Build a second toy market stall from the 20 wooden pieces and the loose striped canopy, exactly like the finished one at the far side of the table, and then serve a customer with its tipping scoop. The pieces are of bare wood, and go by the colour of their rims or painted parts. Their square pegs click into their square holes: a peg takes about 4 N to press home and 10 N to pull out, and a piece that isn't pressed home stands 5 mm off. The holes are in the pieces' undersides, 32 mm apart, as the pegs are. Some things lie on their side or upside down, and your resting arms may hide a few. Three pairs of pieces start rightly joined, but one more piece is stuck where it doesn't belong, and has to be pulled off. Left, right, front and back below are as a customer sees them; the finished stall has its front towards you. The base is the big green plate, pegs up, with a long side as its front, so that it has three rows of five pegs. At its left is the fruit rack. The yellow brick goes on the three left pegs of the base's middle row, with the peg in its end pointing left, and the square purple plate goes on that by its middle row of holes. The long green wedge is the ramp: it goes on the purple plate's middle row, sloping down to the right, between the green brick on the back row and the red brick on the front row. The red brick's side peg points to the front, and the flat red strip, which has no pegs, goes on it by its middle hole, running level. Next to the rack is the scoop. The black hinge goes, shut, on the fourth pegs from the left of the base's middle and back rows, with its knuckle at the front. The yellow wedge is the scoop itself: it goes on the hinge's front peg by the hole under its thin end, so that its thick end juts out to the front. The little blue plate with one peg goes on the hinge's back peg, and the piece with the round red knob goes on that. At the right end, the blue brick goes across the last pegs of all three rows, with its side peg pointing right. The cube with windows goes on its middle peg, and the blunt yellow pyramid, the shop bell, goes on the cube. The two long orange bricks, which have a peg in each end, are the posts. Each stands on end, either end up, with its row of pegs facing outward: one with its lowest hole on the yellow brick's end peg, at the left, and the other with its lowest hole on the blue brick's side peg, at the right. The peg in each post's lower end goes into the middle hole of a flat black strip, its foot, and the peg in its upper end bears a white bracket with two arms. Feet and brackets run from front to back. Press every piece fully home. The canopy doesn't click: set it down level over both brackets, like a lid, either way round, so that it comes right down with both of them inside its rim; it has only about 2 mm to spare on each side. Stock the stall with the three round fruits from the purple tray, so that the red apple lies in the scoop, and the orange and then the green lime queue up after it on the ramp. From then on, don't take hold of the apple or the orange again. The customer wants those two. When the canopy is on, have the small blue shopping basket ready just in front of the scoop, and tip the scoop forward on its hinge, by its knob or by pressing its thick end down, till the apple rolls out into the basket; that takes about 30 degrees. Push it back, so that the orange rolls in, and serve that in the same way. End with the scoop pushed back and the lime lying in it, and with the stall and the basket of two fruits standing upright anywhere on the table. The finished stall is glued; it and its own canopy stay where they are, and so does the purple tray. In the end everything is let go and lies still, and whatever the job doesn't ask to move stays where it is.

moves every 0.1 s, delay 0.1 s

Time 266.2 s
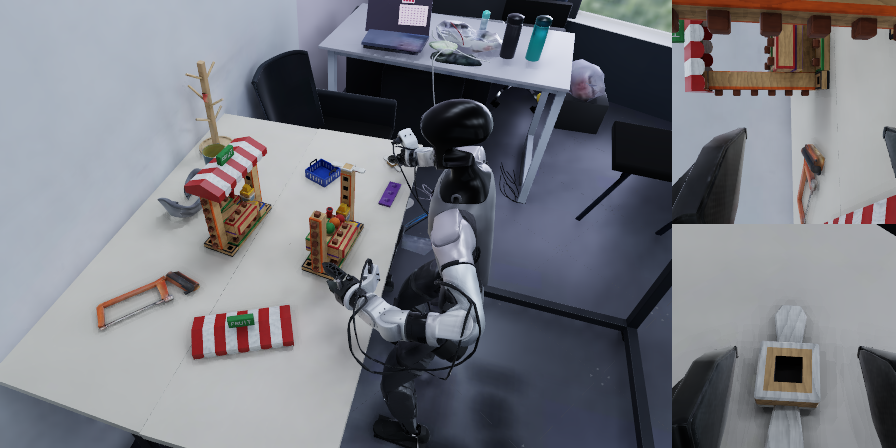C544 R548734574454551573584500554050e600710509 L493714430439516577518598493057e558689375

R497515503501504500500
R495518505500504500500
R495518505
R496512504
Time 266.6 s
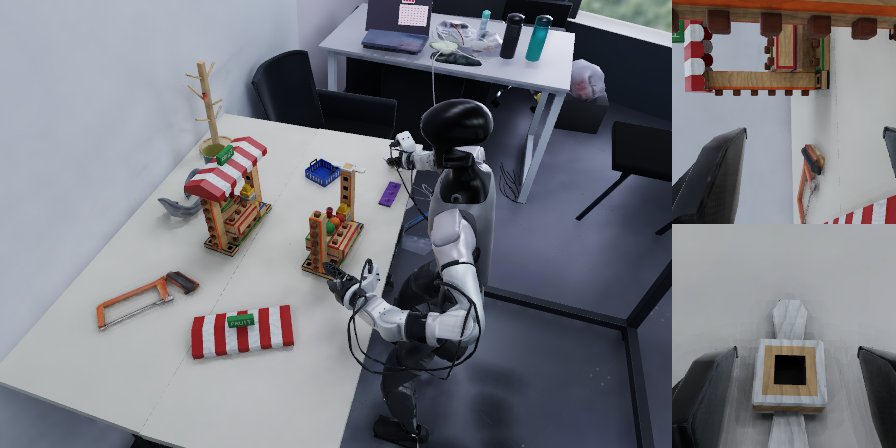C544 R547738576457550575586499551050e598711509 L493714430439516577518598493057e558689375

R497508503
R497504501
R497502500
R497500499
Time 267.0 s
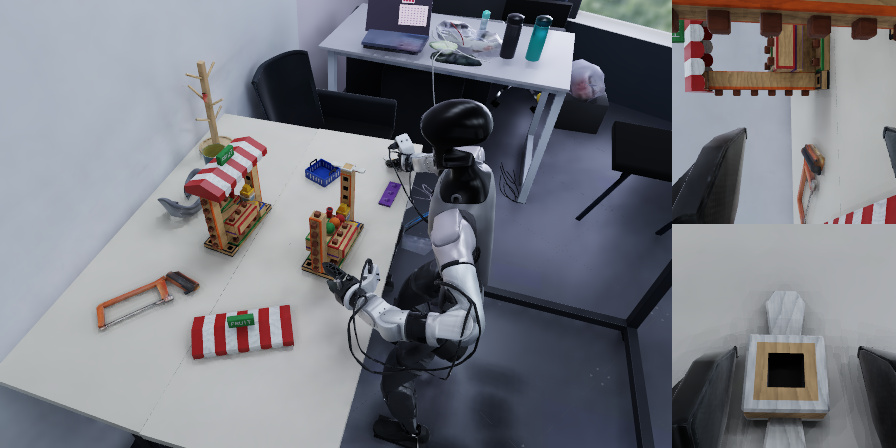C544 R547741577458551575587499550050e596712509 L493714430439516577518598493057e558689375

R496500499
R496500499500499501470
R497500499500499501470
R499501500500500501483
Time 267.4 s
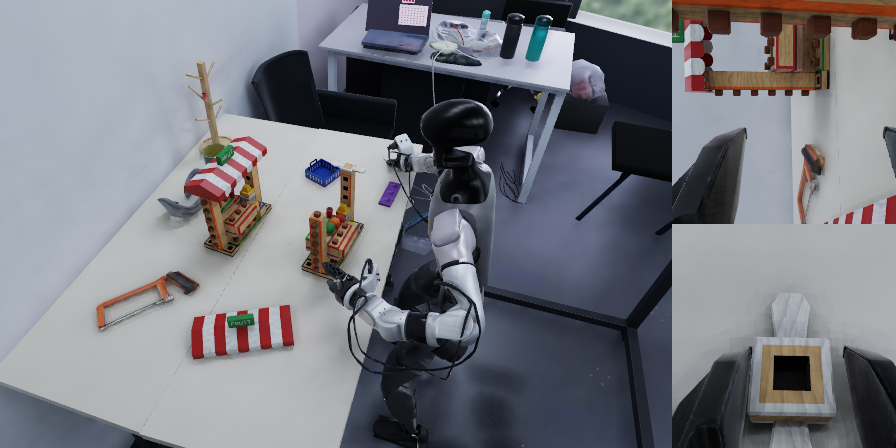C544 R546741577457551575586499550034e596712509 L493714430439516577518598493057e558689375

R500500500500500500489
R500501500500500500489
R500500499500500500489
hold
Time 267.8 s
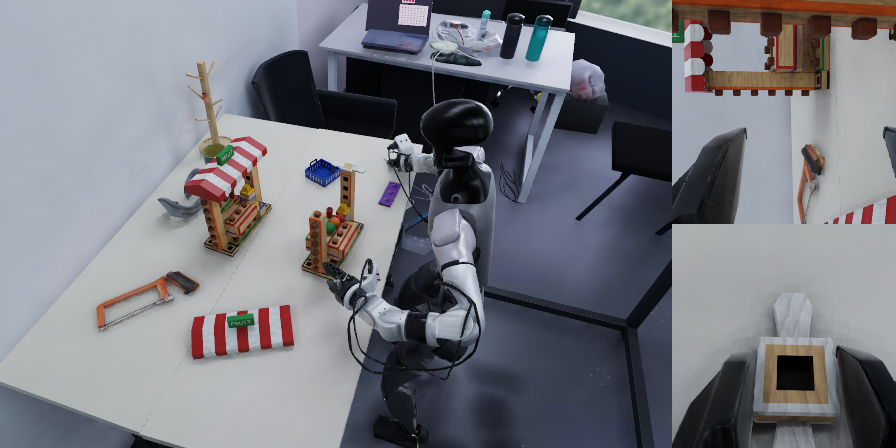C544 R546741577457550575586499551031e596712510 L493714430439516577518598493057e558689375

R500490499
R500480499
R494465488499493504490
R488456477498486507490
R480446463496478511490
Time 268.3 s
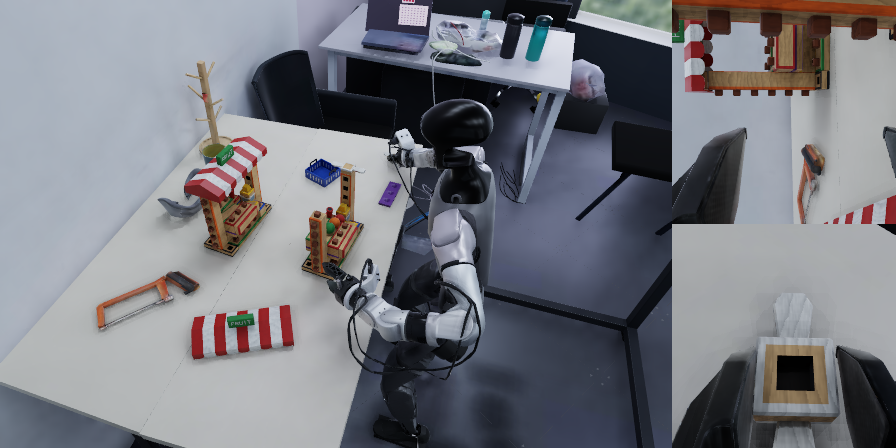C544 R545734575453550573584501554031e598710510 L493714430439516577518598493057e558689375

R475440456496474513490
R474438450496471514490
R475440447496470514490
R477442444497468513490
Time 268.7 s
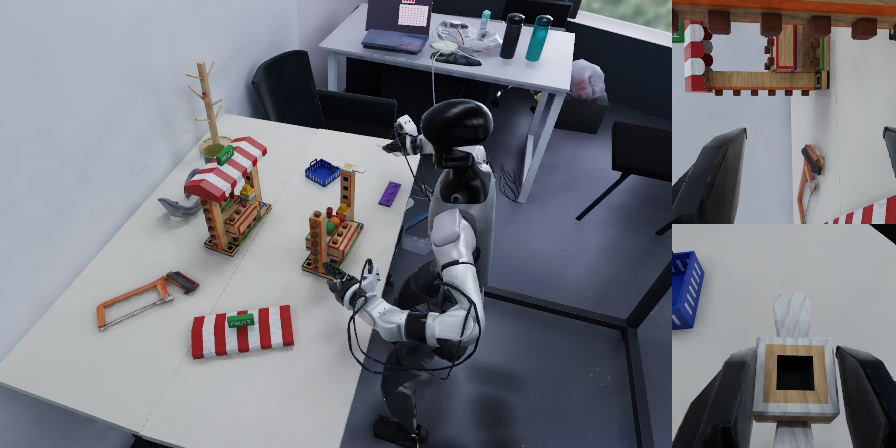C544 R537714561427544553564514576031e603705513 L493714430439516577518598493057e558689375

R478444442497467513490
R479446440498466513490
R480448438498466513490
R482452436500465512490
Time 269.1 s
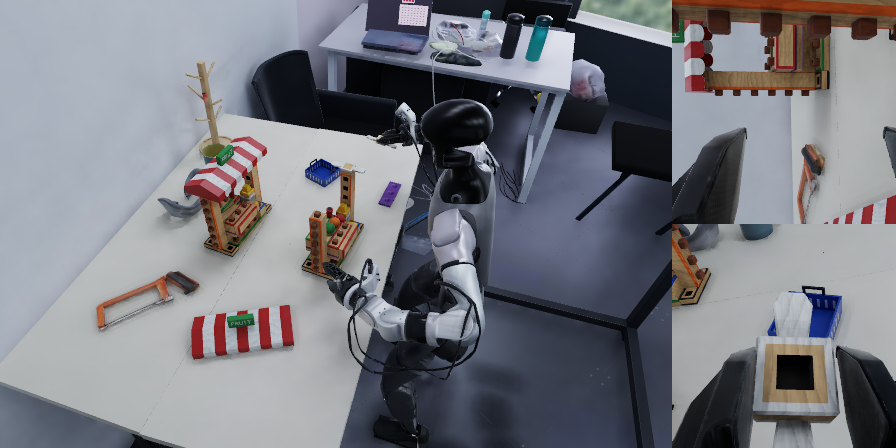C544 R529694541407532519527522594031e604699519 L493714430439516577518598493057e558689375

R483454434501463512490e484487518
R485458432502462512490e479487519
R486463431503461510490
R487471428505460508490 L509497495503505504467
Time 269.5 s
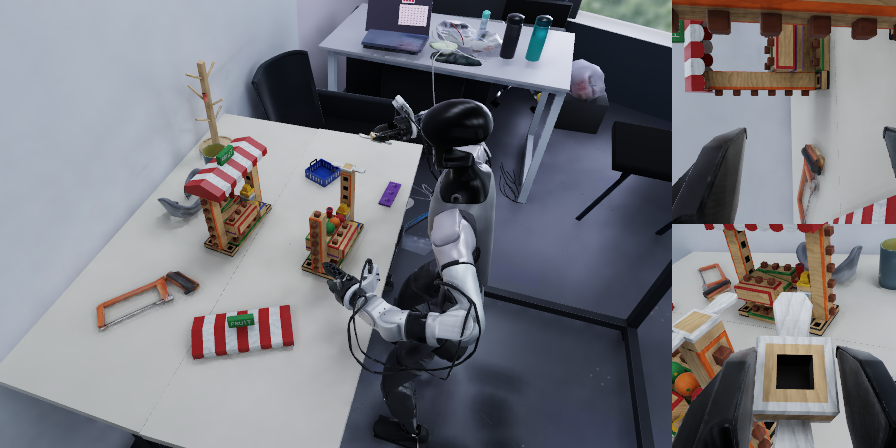C544 R522678518404518477480518596031e598693525 L493714430439516577518598493057e558689375

R488474427507460508490 L517494490505510508467
R489483430508461507490 L525482484506518514480
R490490433510463505490 L529470483507524518500
R490499439511466503490 L525453487505530520500
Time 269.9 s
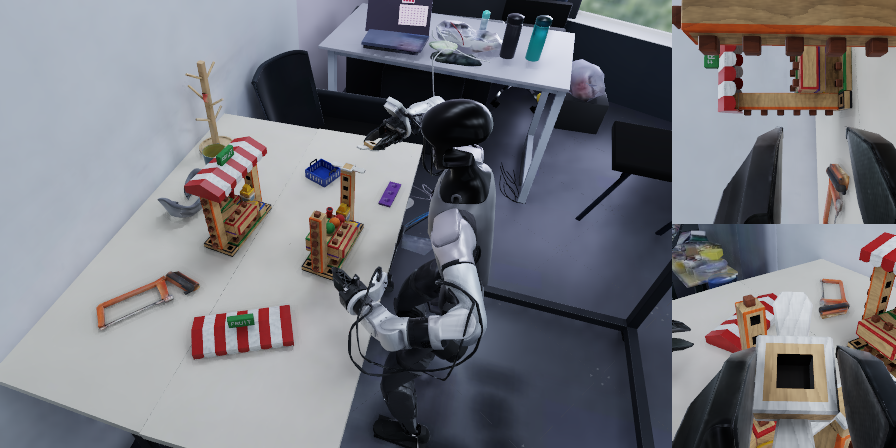C544 R518668491426513434434501575031e585686531 L499709427449504586505600498025e558687375

R490504445511470501490 L520441491504533519500
R489512445514471499490 L515437499500534515500
R488517442517470499490 L513440504497533511500
R487528439521470497490 L514460506494528505500
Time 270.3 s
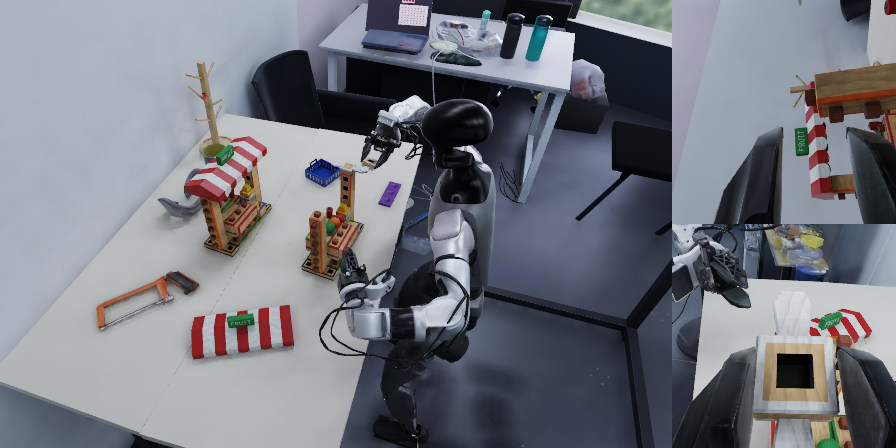C544 R517667468458523412409485539031e566677531 L505688426490493599480598505025e548679375

R485536439525472496490 L515480505492523499500e477459513
R486535450524479497490 L513498505493515495500e488471509
R486531461521485498490 L510503507495510496500
R488518482512493499490 L506504508500503497500
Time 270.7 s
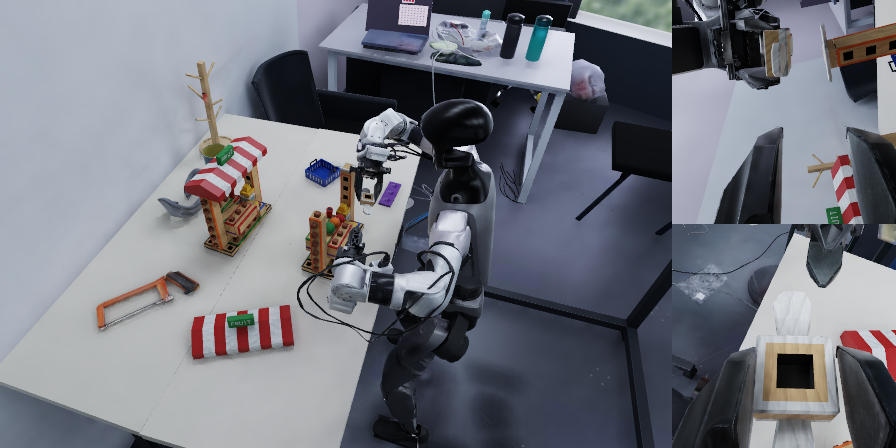C544 R516677446492547412402480499031e544671520 L511679429519501598479598503025e539667379

R490506493505498500490 L503503509
R493497501 L500499507
R495493499 L498494504
R496492499 L498496501
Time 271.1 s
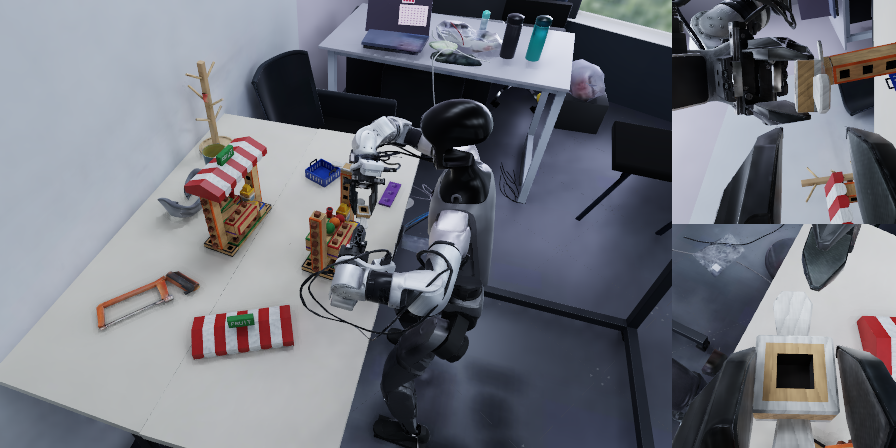C544 R514682443496555416402482493031e540670515 L513681432521501598482598503025e538666379

R496493499 L497498500
R498494499 L497497500
R499495499 L497498499
R499497499 L498499499
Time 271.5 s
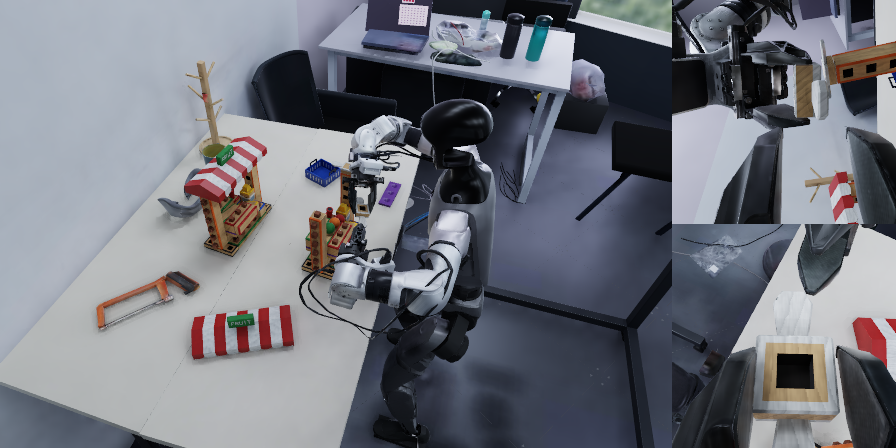C544 R513680443496554416402481493031e540669515 L513680432521501598481598503025e538666379

L498498499
L499498500
hold
hold
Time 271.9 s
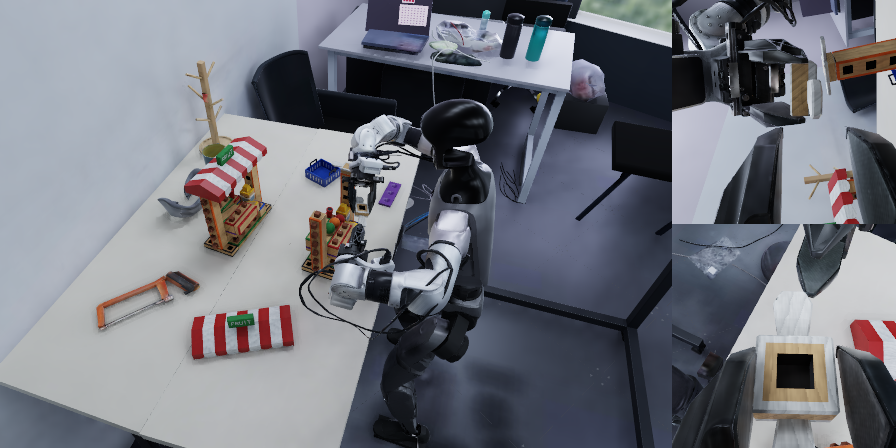C544 R513680443495554416402481494031e539669515 L512680432520501598481598503025e538666379

hold
L502501509
L504501518
L506500522
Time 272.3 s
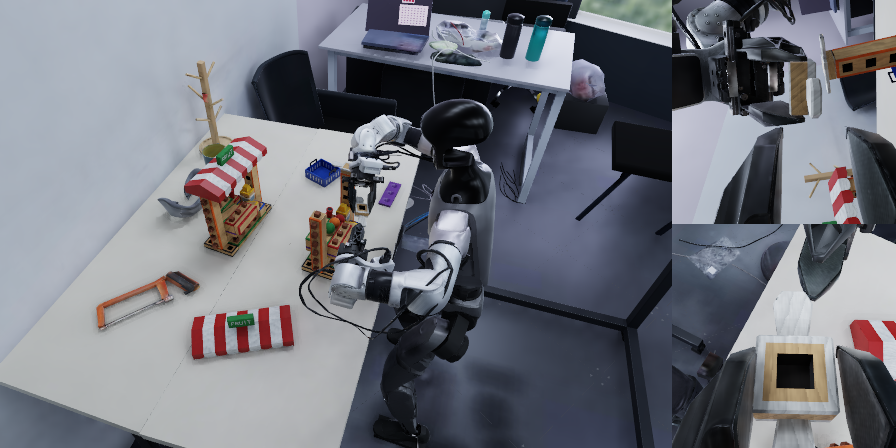C544 R513680443495554416402481494031e539669515 L512680434520501598480598503025e538666379

L505499520
L504500514
L503501510
L502502505
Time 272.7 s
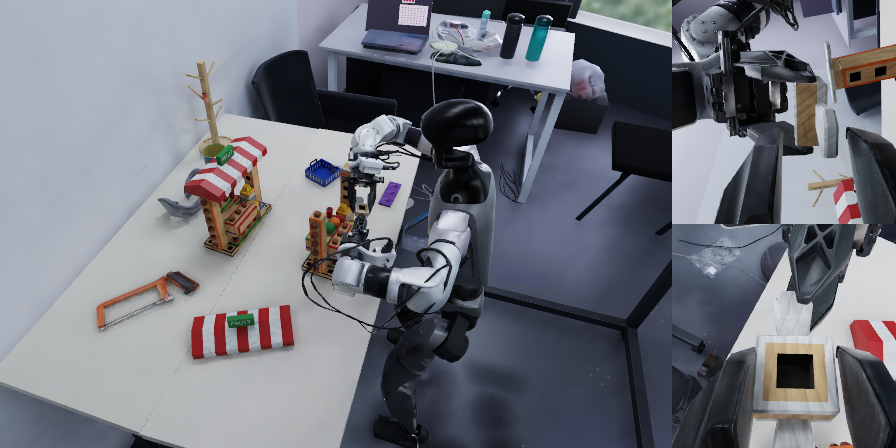C544 R513680443495554416402481494031e539669515 L514680440520501598480598503025e538665380

L501501502
hold
hold
L500501501500501499476
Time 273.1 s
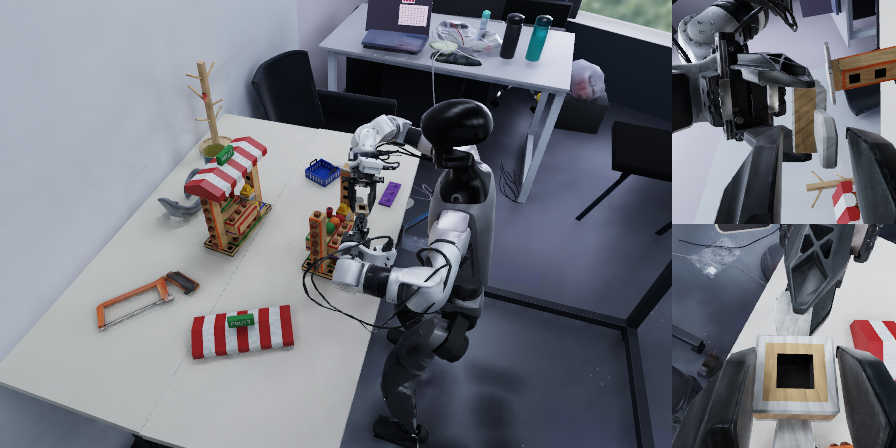C544 R513680443495554416402481494031e539669514 L514680441520501598480598503025e538665380

L500501501500501499476
L500502500500500498489e499500500
Le501495501
hold
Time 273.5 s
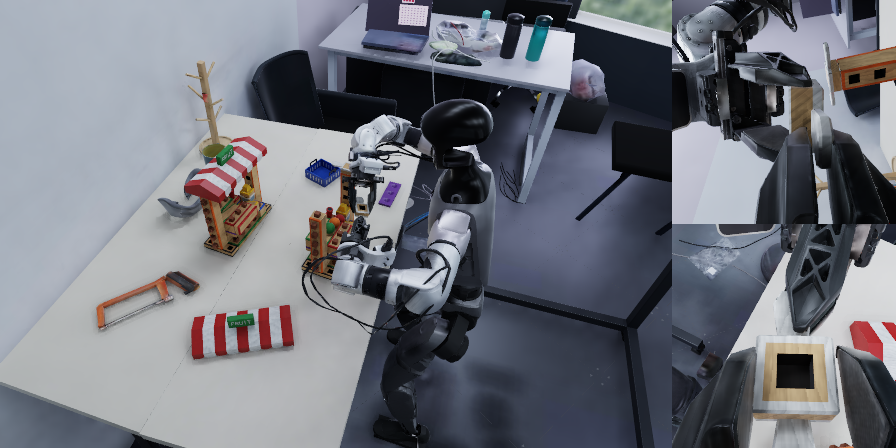C544 R513680443495554416402481493031e539669514 L514680441521501598481598503004e538666380

hold
R499500501500501500519
R500499501500501500519
R500498503500500500514
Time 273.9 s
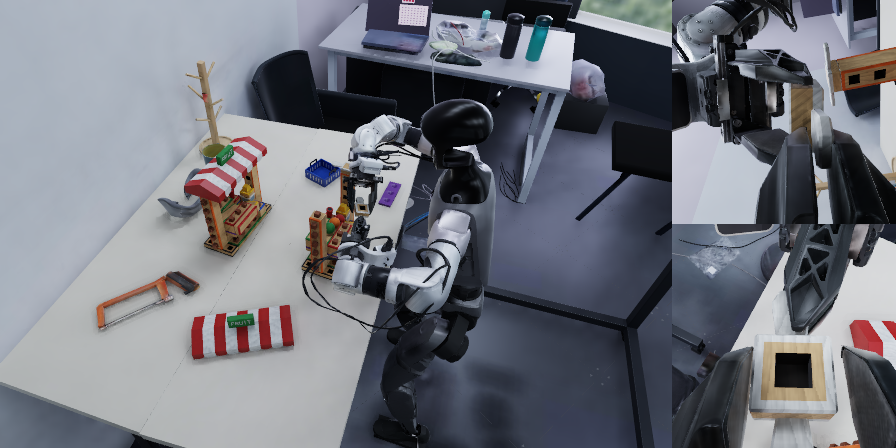C544 R513680443495554416402481494041e539669515 L514680441521501598481598503004e538665380

R502497505
R502492512
R502488518
R502486520
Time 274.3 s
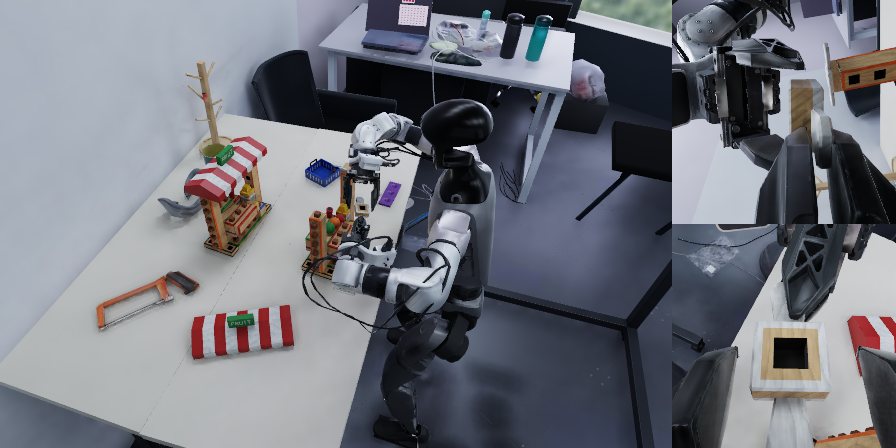C544 R513678446495554416402481494049e541668516 L514680441521501598481598503004e538665380

R502485519
R502490512
R501495505
hold
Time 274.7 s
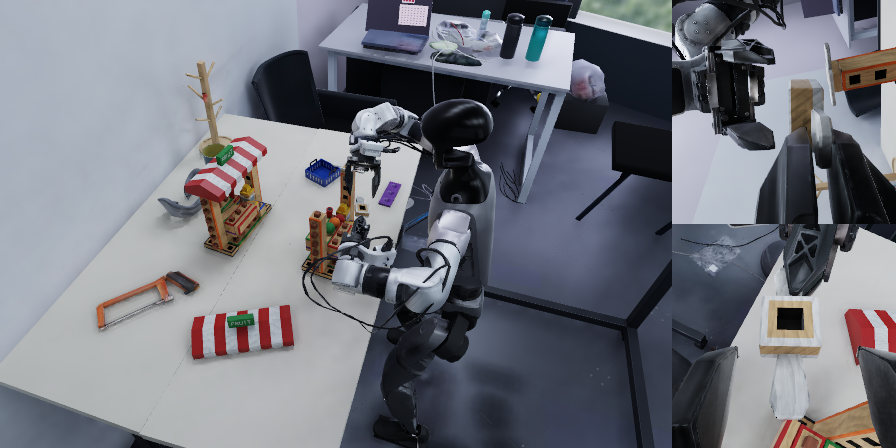C544 R514674452495554416402481494049e544666519 L514680441521500598481598504004e538665380

hold
hold
R494496509501503497500
R488492519501506494500
R471494528503514486500
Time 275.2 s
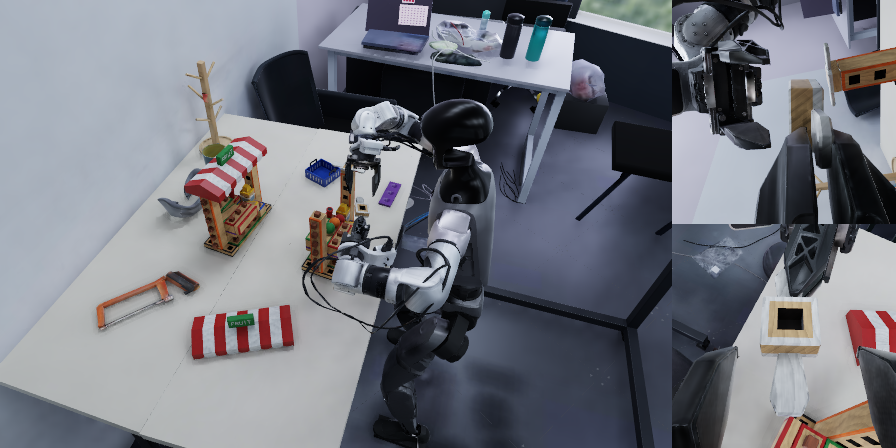C544 R513673453495554416402483495049e544665519 L514680441521501598481598503004e538665380

R458499532504521479500
R451507529505526475500
R452513526505529474500
R461514522504526478500
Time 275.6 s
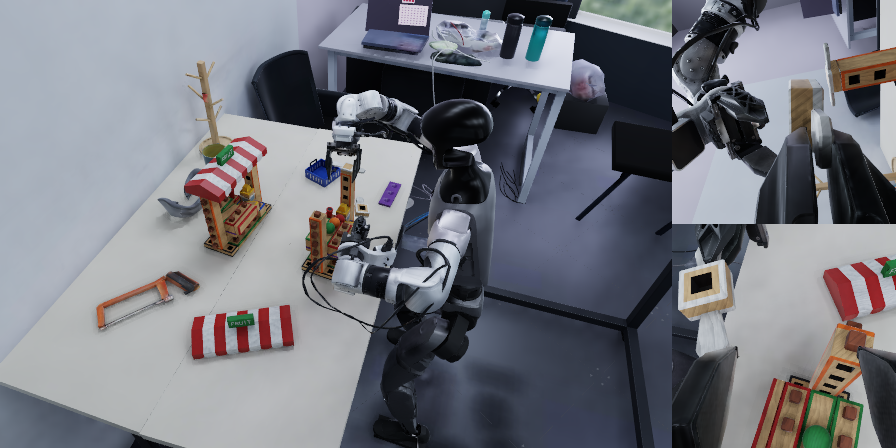C544 R500672462488559420402504517049e542660515 L514680441521501598481598503004e538665380

R469511521503524482500
R482507515502514489500
R492505508502507494500
R498503504502502498500 L496490501506500497496
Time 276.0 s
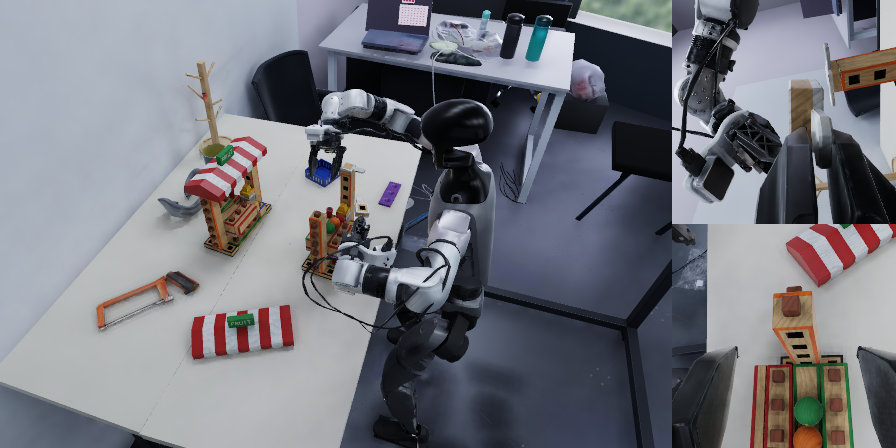C544 R490674468482564425411521540049e538656509 L514680441521501598481598503004e537666380

L492480503512500493496
L484467505523499486496
L479463505530499479496
L476465505535498476496
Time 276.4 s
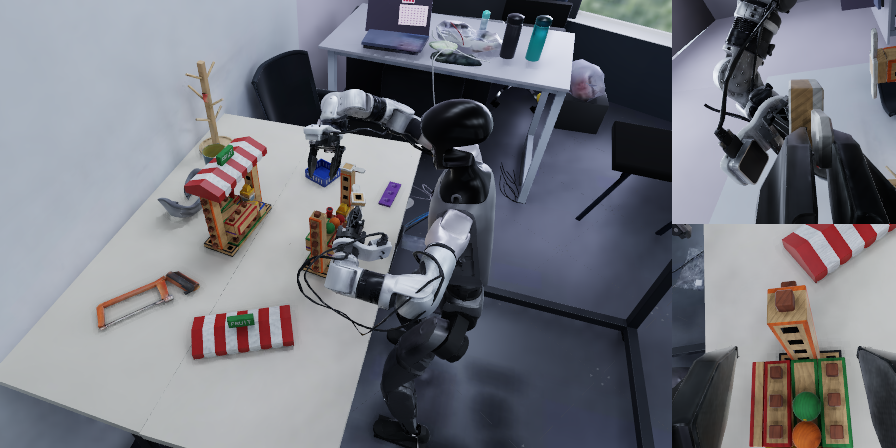C544 R490675468481564426411522541049e538656508 L511672443521481596488597522004e534672381

L475471505537497476496
L476478504537496477496
L478481504538496477496
L481485503538496477497
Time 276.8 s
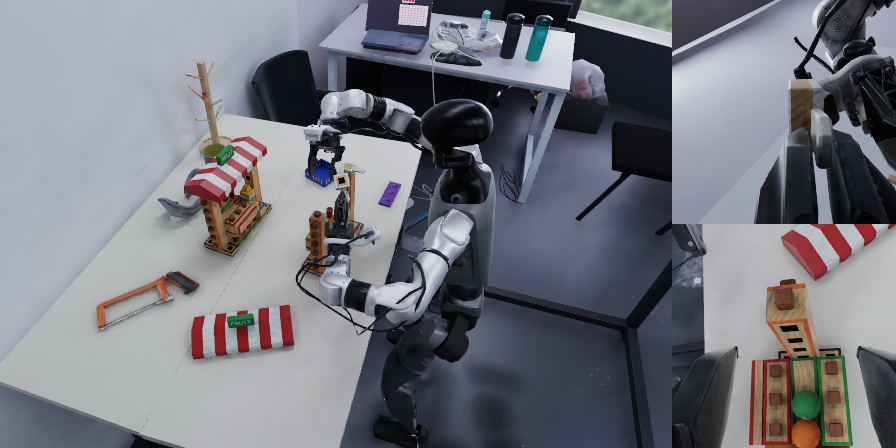C544 R490675468482565426411522541049e538656508 L502663445506438578511579561004e529683385

L482490503538496477497
L483495502537497477496
L484499502536499476496
Re503495501 L487503503535500476496
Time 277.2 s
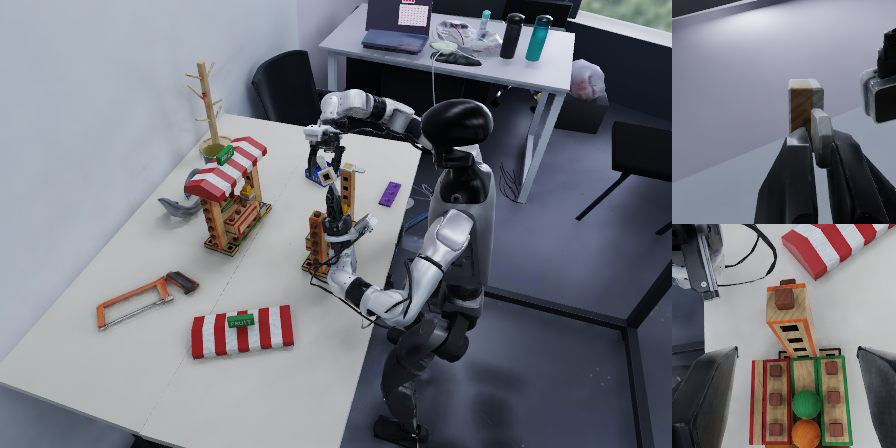C544 R490675468482565426411522541049e538656508 L496660446481411543525538589004e528697392

Re503495501 L489505503535502475496e508540540
L491508503534503475496e511536542
L492508502534505475496
L494509502533507475496
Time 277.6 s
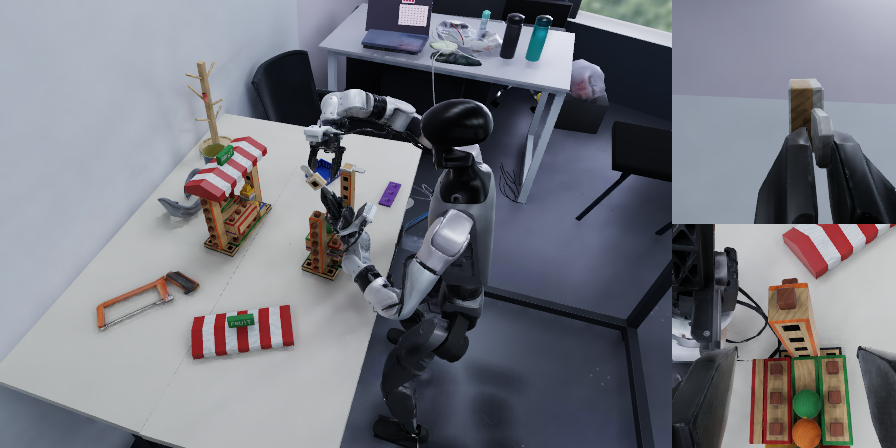C544 R490675468482566427411521541049e539655508 L491662447453412503529488595004e531710406

L496511505532510475496
L499512506532513475496
L500513506532515475496
L502513506531518476497e522510532
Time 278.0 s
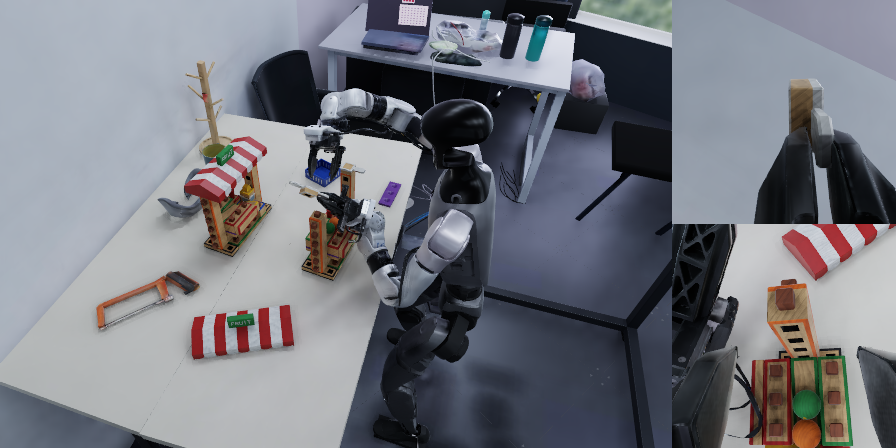C544 R490675468482565426411521541049e539655508 L489667447427436477526443578004e535715418

L503513507531520476496e525509529
L505511507530522478496
L506509507530524480496
L508510508529527481496
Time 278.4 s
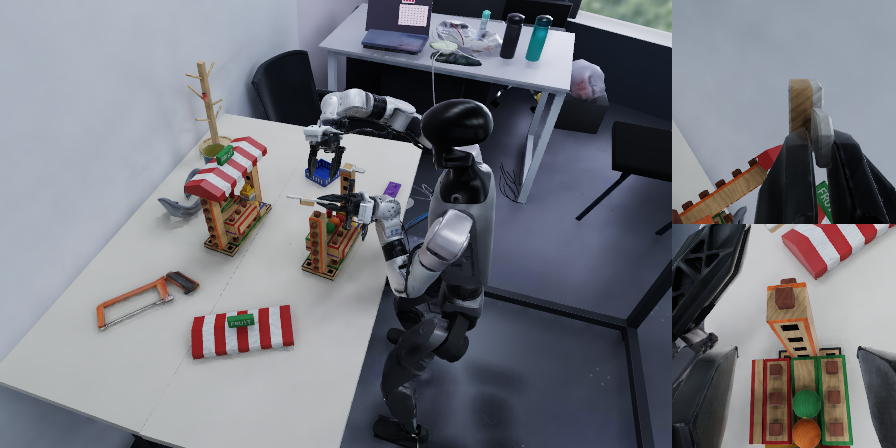C544 R490675468482565426411522541049e539655508 L488673448407470477516413547004e542718427

L510510510530529482496e518504508
L511507510527529485496e518504504
L512504509525527488496
L509508507516519495496
